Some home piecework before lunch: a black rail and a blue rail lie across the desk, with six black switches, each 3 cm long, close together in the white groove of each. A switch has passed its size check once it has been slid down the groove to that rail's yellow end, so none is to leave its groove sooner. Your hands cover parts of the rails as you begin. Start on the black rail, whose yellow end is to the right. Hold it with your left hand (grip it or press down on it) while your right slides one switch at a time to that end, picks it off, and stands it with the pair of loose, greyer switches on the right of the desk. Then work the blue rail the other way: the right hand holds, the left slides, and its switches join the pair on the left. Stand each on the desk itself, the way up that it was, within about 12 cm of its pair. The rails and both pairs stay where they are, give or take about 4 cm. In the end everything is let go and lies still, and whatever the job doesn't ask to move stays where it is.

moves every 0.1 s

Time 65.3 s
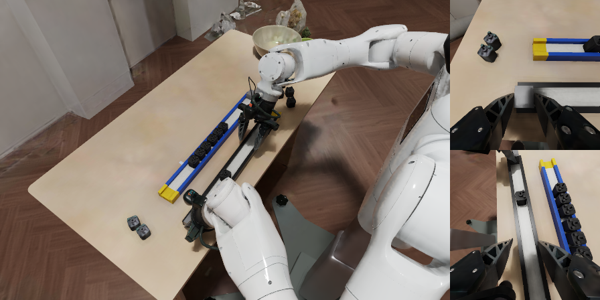C552 R517687397471590467425500566050e613617432 L477696335458587526553500585033e532630245

R477497469500492500500
R485497481500495501500
R487497484500496501500
R487499484500496500500
R486498480500495500500
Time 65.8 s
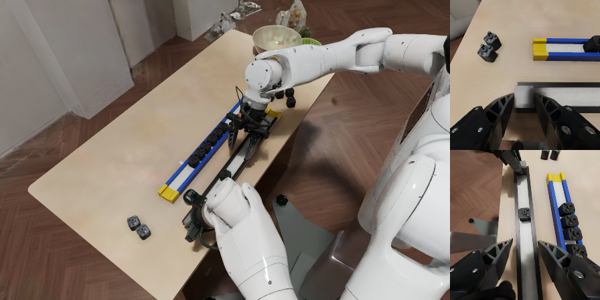C552 R510687387474590464419500559050e603618428 L477696335458587526553500585033e532630245

R491499489500497500500
R493499491500498500500
R493499491500498500500
R493499490500497500500
R494499493
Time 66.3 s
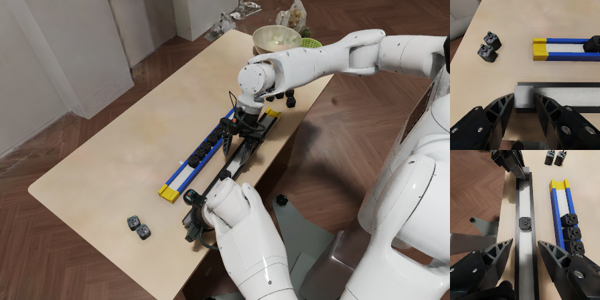C552 R506687383476590463417500555050e598618426 L477696335458587526553500585033e532630245

R495499494500498500500
R495499494
R495499494500498500500
R495499493
R497499496
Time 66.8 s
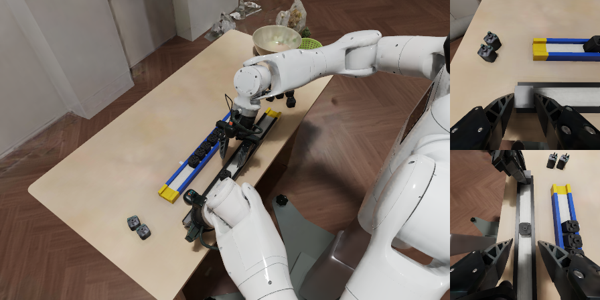C552 R504687379477590462415501553050e594618424 L477696335458587526553500585033e532630245

hold
hold
hold
R496507495
R493514489
R493518483
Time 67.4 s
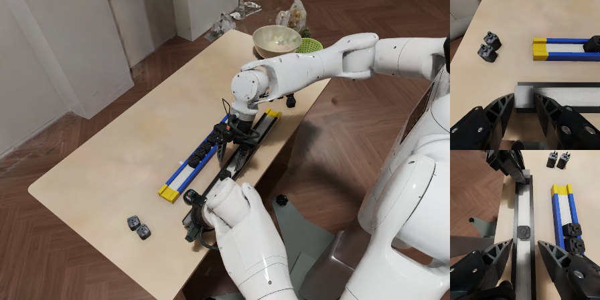C552 R502690377477590463415500553050e592619422 L477696335458587526553500585033e532630245

R493518483
R496511489
R499505494
R499501498500499501473
R500501499500499500473
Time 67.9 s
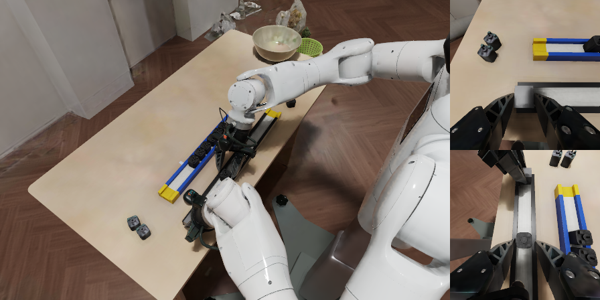C552 R500693374477590463415500553039e590621419 L477696335458587526553500585033e532630245

R501501499500500500484
R500500499500500500493
R500500499500500500493
R500500500500500500493
R501499501500500500470
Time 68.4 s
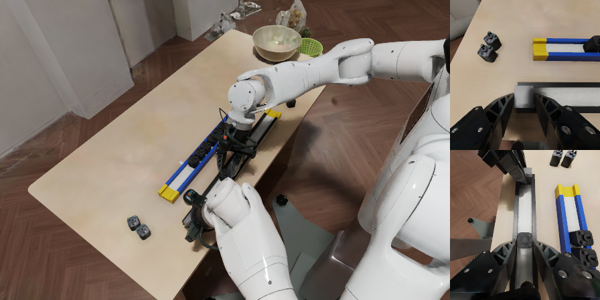C552 R500693373477590463415500553031e591621420 L477696335458587526553500585033e531630245

R502497503
R508498513
R513498523
R516499531
R517499531
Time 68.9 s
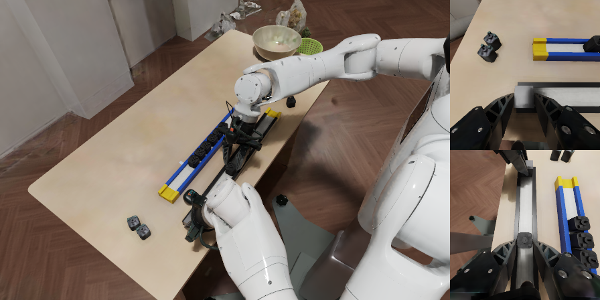C552 R506693381477590462415500552031e596620424 L477696335458587526553500585033e531630245

R518500532
R518499532
R518500532
R518500532
R519499532
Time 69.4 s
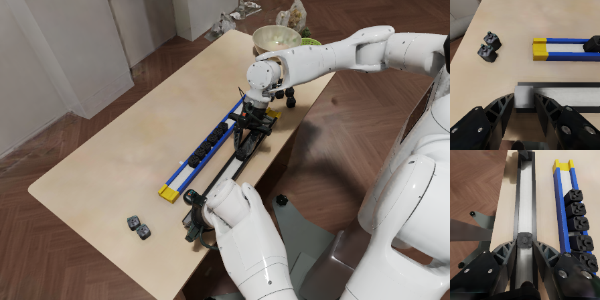C552 R514693395477590463415500552031e605617430 L477696335458587526553500585033e531630245

R519499531
R518500531
R518500531
R519500532
R519500533
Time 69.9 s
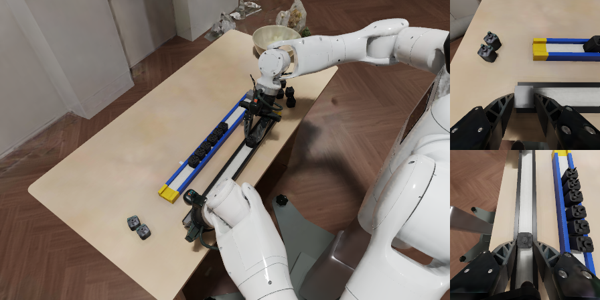C552 R524693411477590462414500552031e615614434 L477696335458587526553500585033e531630245

R519500532
R518500532
R518499532
R518499532
R518499532e514499501
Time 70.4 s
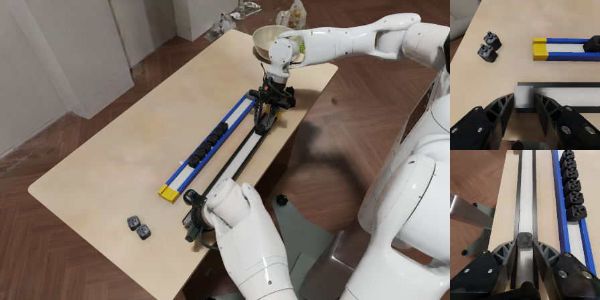C552 R533693425477590462414500552031e622611436 L477696335458587526553500585033e531630245

R518499532e512500501
R519501531
R520501532
R519500532
R518500532
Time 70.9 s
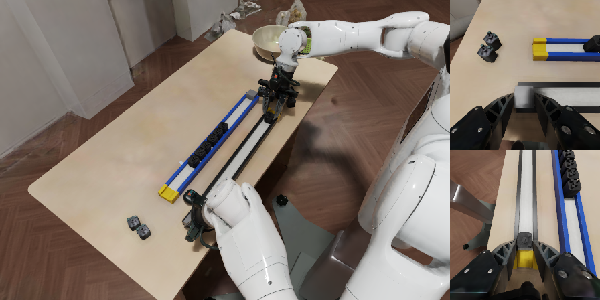C552 R542693440477590462414500552031e627611436 L477696335458587526553500585033e531630245

R516499529
R514498526
R508498516
R502492507
R499486501
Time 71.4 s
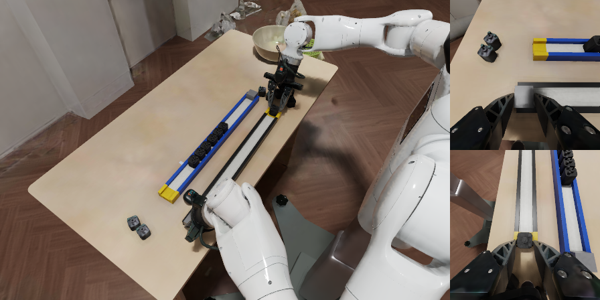C552 R547692447477590463415500552030e629609437 L477696335458587526553500585033e531630245

R498475502
R499468502
R498477503
R498491502
hold
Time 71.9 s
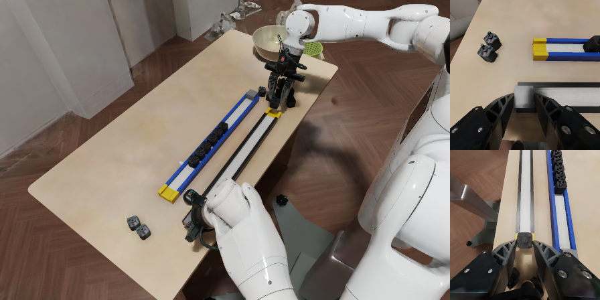C552 R547684448477590463415500553030e631606438 L477696335458587526553500585033e531630245

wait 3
R502499503500504500490
R503499505500508500490
R506500509500513500490
R508501510500516500490
R510501511500518500490
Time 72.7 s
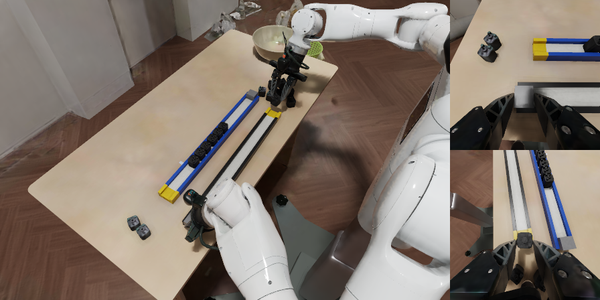C552 R548683451469590468428500569030e637605437 L477696335458587526553500585033e531630245

R511502511500518500490
R511502511500518499490
R511502510500518499490
R509502509500518500490
R509504509500518500490
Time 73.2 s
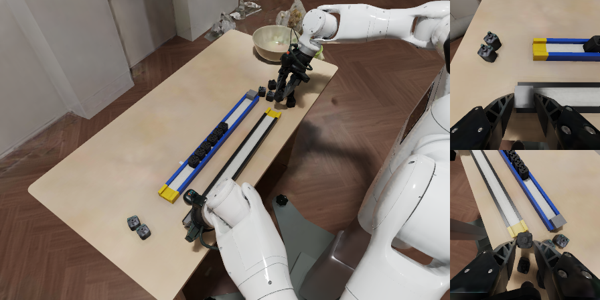C552 R552683457460590481455499589030e646603436 L477696335458587526553500585033e531630245

R509505508500518499490
R509505507500518499490
R509511507500512500490
R510517508500507500490
R507520506499504499490
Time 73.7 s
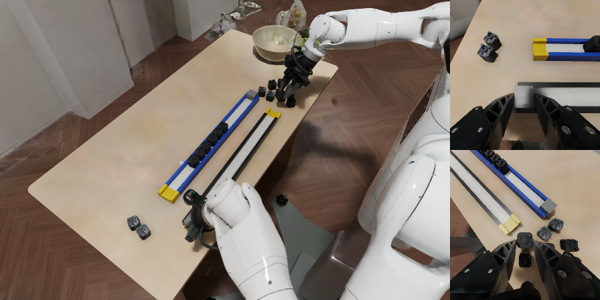C552 R555688461457590490477499597030e651603435 L477696335458587526553500585033e531630245

R504518502
R500516499
R500513498
R500511499
R500509499
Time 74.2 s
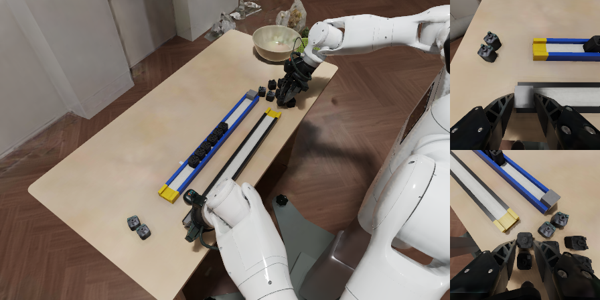C552 R556693462457590490478500597030e650605434 L477696335458587526553500585033e531630245

R500509499
R500509499
R500509499
R500507499
R500504499
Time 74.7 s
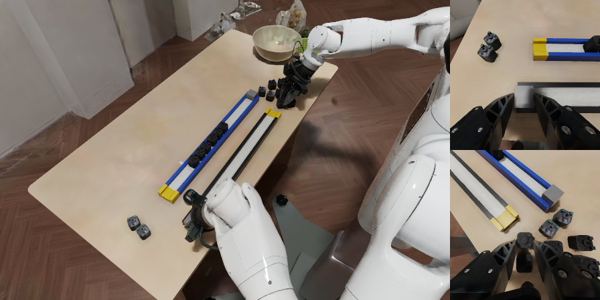C552 R556696462457590490478500597030e649606434 L477696335458587526553500585033e531630245

R499503499
R499502500
hold
hold
hold
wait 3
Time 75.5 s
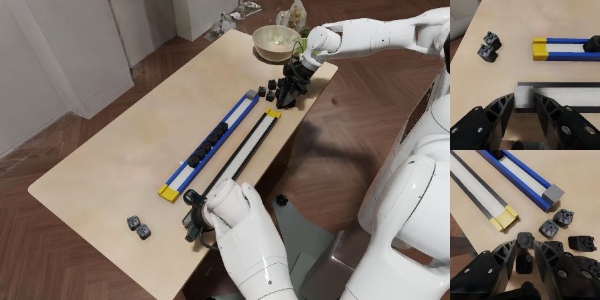C552 R556697462457590490477500597030e649607434 L477696335458587526553500585033e531630245

R500500499500499500514 L500499500500500500514
R500499500500499500513 L500498500500500500511
R500490500500500500511 L501490500500500500507
R500482501 L501483501
R494473503 L499476508
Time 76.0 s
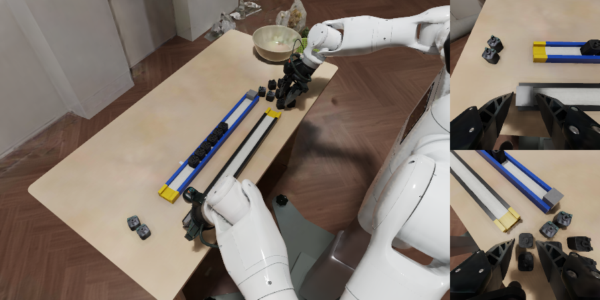C552 R556693461458590489477501597042e649606434 L477691335458587525553501585043e530628245

R489470506 L497472515
R485477506501507501509 L497479519501508500509
R484487506501514500509 L498490518500515500509e482485503
R484494502500516499505 L497497512497517500505e479479500
R483496502499517499500 L496497511496519500500
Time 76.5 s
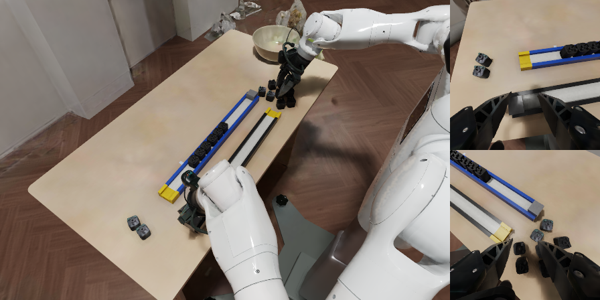C552 R549685465458591499498500600051e647606435 L476685343465588532569502572051e524624248

R480497502499517499500 L495497516497520500500
R478498502499517499500 L495499519497519499500
R476498502499517499500 L496499522498519499500e478486514
R476498503499517499500 L496499524498519499500e476481516
R475494506500517499500 L492498520497519501500
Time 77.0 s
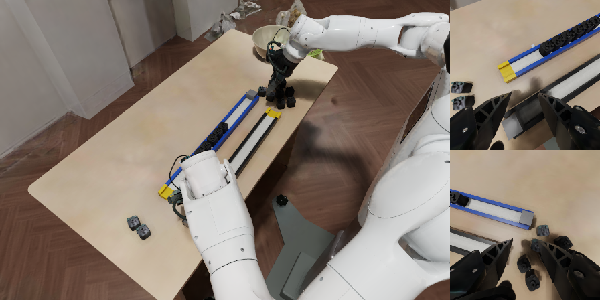C552 R540686468463592511531501595051e637611436 L475685352479590538590503543051e515619255

R474490509501517499500 L493497522497520501500
R474493507501517499500 L496498523497520499500e477480523
R474493507501517499500 L495497523497519500500
R482496501499509500500 L493496523497519501500
R491498498e493489504 L495497525498520500500
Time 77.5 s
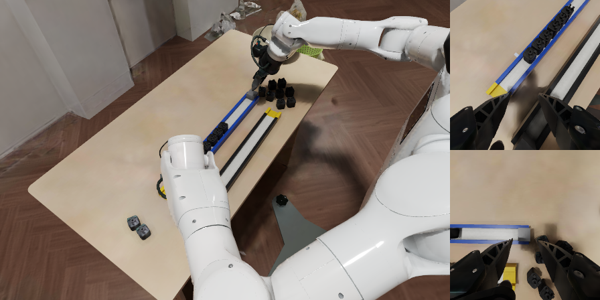C552 R530683471469593520553499585051e626613436 L474686362492592538599504511051e506611265

R498499500e500484506 L494497524498520500500
R501495506 L494498523497520500500
R500494505 L495498523497520500500e487482537
R501498502 L495498523497519500500
Re501488504 L494498520497518500500
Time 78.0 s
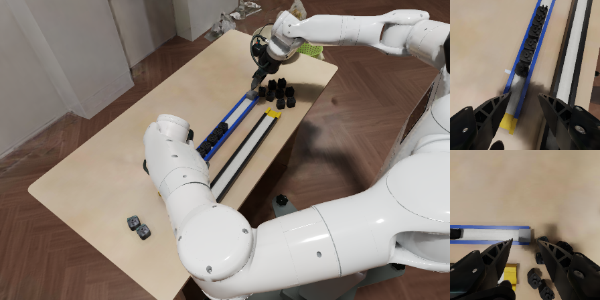C552 R530683471469593520553500585051e625609437 L472686373507594534597502475051e499604281

Re500485504 L496498518497515500500
R499495503 L497499514498512500500
R498497501 L498499509499507500500
L498500507499505500500
R501502499 L500500508499506500500
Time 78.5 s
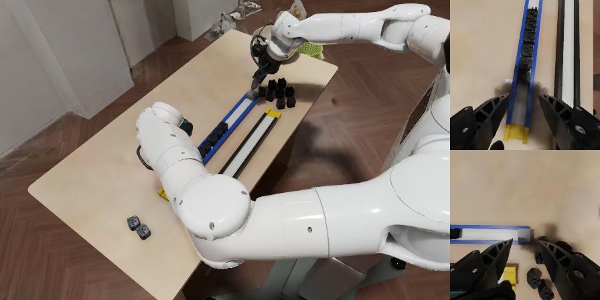C552 R530683471469593520553500585051e625606438 L470685379514595529590501456051e498602294

Re499486503 L500500509499507500500
Re499485504 L500500508499507500500
R500497504 L499500508499507500500
L500500507499506500500
R501502499 L500499504499503500500
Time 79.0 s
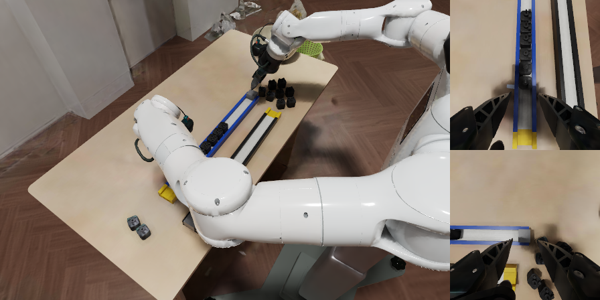C552 R530683471469593520553500585051e625603439 L470685383517595526585500447051e499601301

R501502499
hold
hold
hold
hold
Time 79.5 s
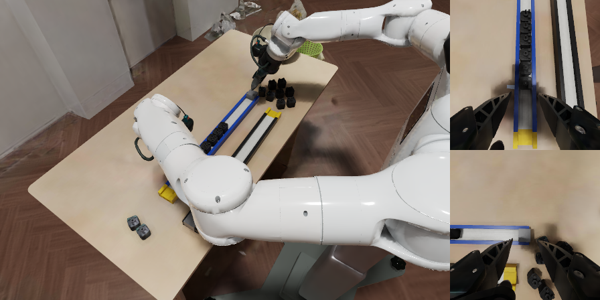C552 R530683471469593520553500585051e624602439 L470685383517595526584500446051e499601301

hold
hold
R496509501 L503507504
R493517502 L506513507
R493520499 L508516506
R495513498 L505510502
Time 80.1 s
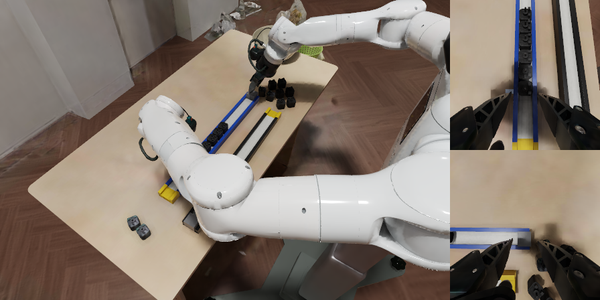C552 R528688472468593520554500584051e621604438 L472689385517595526584500446051e500603304

R496510499 L504508502
R496510500e492496500 L503508503
R496511499e492495500 L504509503
R495506501 L503508503
R494505501 L503508503
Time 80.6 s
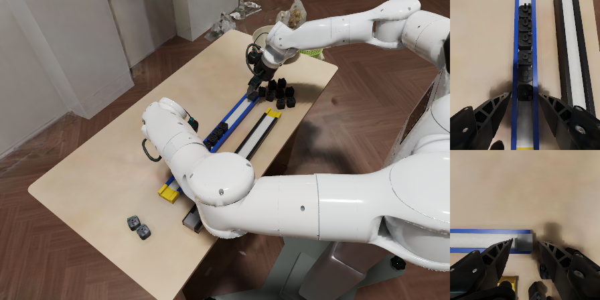C552 R526692472469593520554500584051e618603438 L473692387517595526584500446051e501604306

R496507500 L504507502
R497507499 L503506501
R498506498 L502505501
R498504498 L502504501
R499503499500500500468e497495501 L502503500500500500472
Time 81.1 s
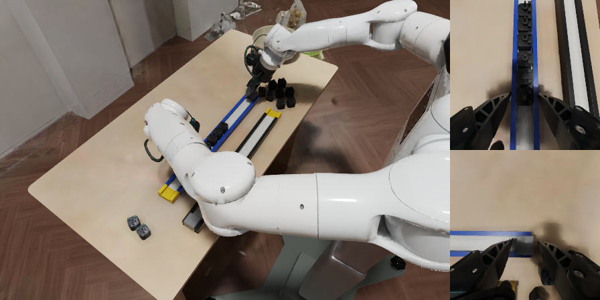C552 R525694473469593520554500584051e617604437 L474693388517595526584500446051e501605307

R499502499500500500468e498495501 L501503499500500500472
R499499500501499500481 L501502499500500500484
R498498499501499500487 L501502499500500500493
R498498499500500500487 L501502499500500500493
R498499499500500500487 L501503498499500499493
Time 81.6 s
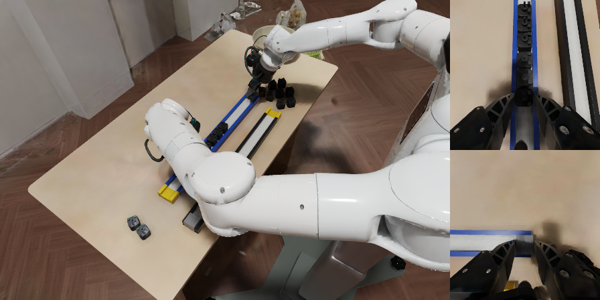C552 R526695473469593520554500584033e616603438 L474693388517595526584500446030e501605307

R498499499 L501503499
R498499499 L501503499
R498499499 L501502499
L501502499
L501502499
L501503499
L501503499
L501503499
L501500497500500500470
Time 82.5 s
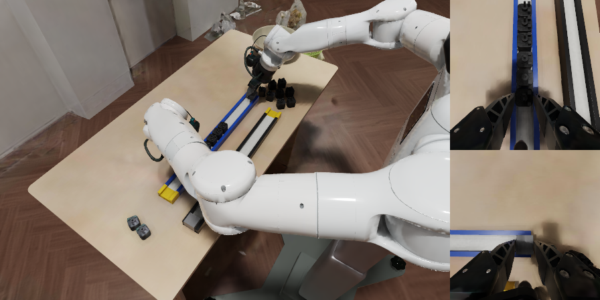C552 R525695473469593521554499584033e616603438 L474693388517595526584500446030e501605307

L500498496
L493498486
L485499477
R502500502 L479499469
R502500502 L479499469
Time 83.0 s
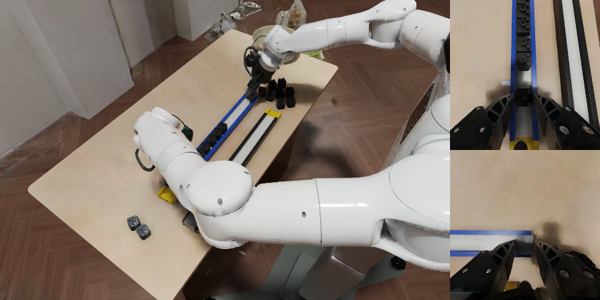C552 R525694472469593520553500585033e616603438 L468693379517595526584500445030e500604301

R502500501 L479499469
R502501501 L479499469
R501500502 L478500467
R501500501 L478500468
L480500470
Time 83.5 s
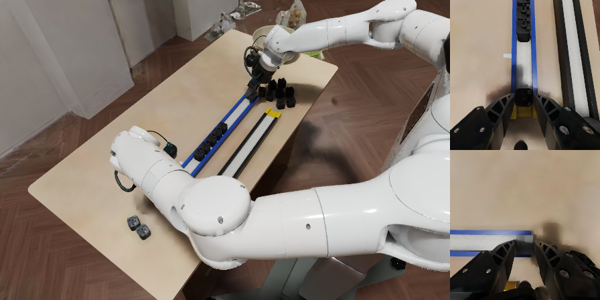C552 R525694472469593520554500584033e616603438 L459693364517595526584500445030e498603293

L483500474
L490500484
L496494493
L499488498
L498476499
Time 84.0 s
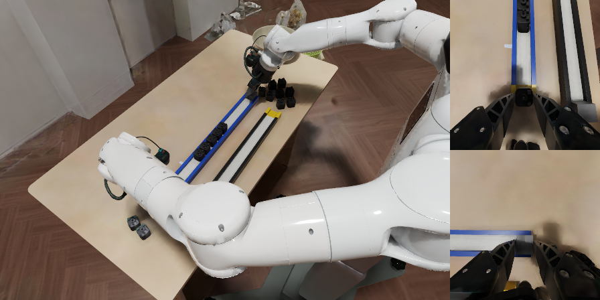C552 R525694472469593520554500584033e616603438 L456690358518595525584499445030e498602290

L498468500
L498477501e499495491
L498491501e500501496
hold
hold
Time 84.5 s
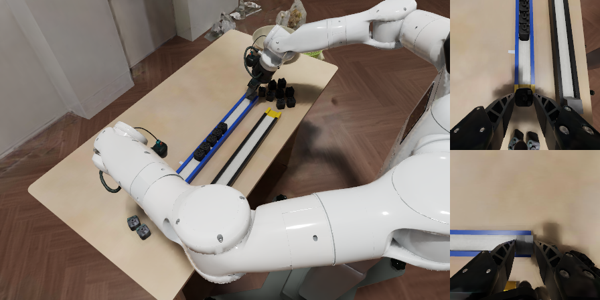C552 R525694472469593520554500584033e616603438 L455683358517595526584500445030e498599287

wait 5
L496500494500497500490
L493500487500493500490
L488500478500489500490
L485500472500486500490
L483500469500484500490
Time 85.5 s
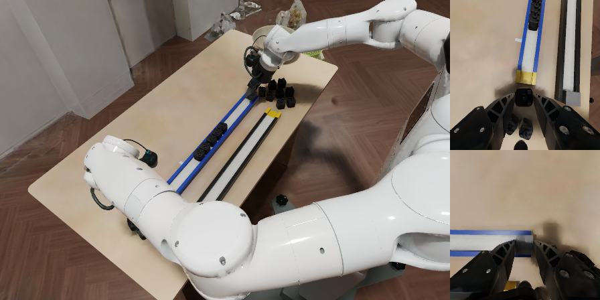C552 R525694472469593520554500584033e616603438 L451683350513595528591500459030e498599281

L484499469500485500490
L484499469500485500490
L484500469500485500490
L484501469500485500490
L484500469500485500490
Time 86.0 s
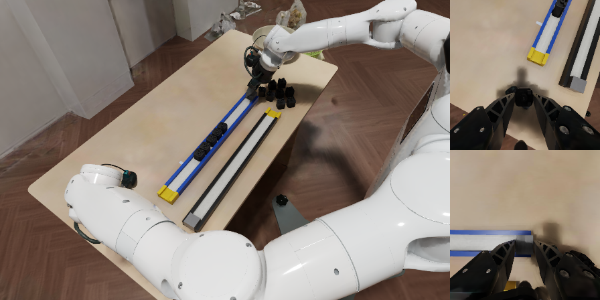C552 R525694472469593520554500584033e616603438 L441683333504595531599499488030e500599269

L484500469500485500490
L484500469500484500490
L485501470500483500490
L485502471500482501490
L487509475499487500490
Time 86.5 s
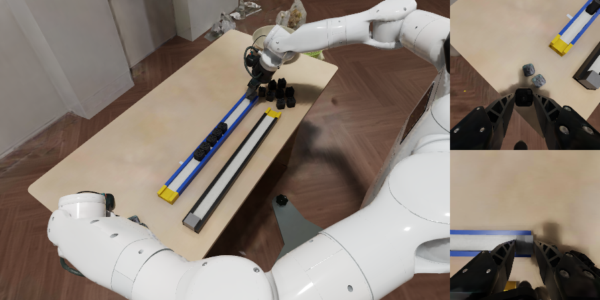C552 R525694472469593520554500584033e616603438 L433684318495595531599500517030e503599263

L491515480499493500490
L495511489e501509501
L499512497e501510503
L500515502
L501517501
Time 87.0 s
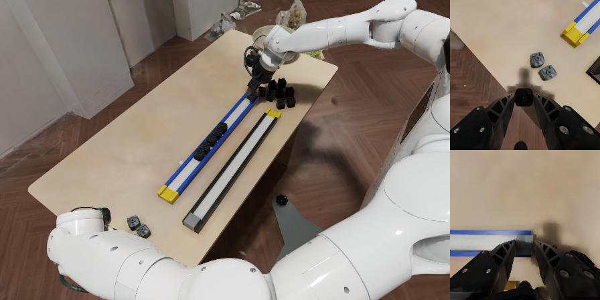C552 R525694472469593520554500584033e616603438 L431690314493595530598500521030e503602263

L501512501
L500510502
L500508502
L500507502
L500507501
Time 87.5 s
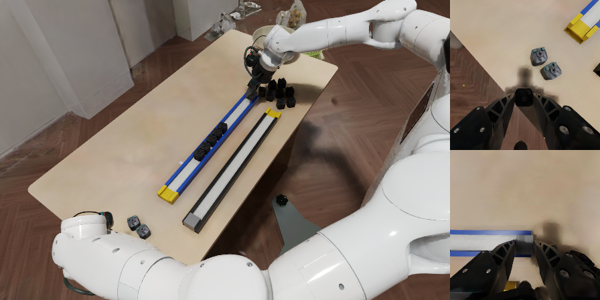C552 R525694472469593520554500584033e616603438 L431695314493595530598500521030e503604265

L500508502
L501506502
L501503502
hold
L500501502
hold
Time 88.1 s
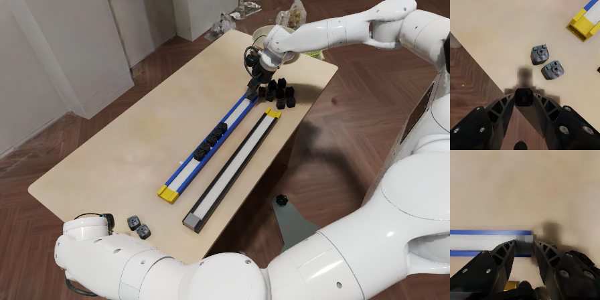C552 R525694472469593520554500584033e616603438 L431697314493595530598500521030e503605266

hold
hold
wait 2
L500499500500500500514
L500498500500500500513
L500490500500500500511
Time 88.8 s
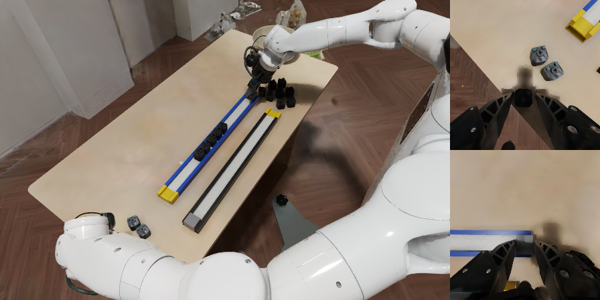C552 R525694472469593520554500584033e616603438 L432696314494595530598500521041e503605266

L500482499
L503477508
L508478517
L512485525501507500509
L513491526501512500509
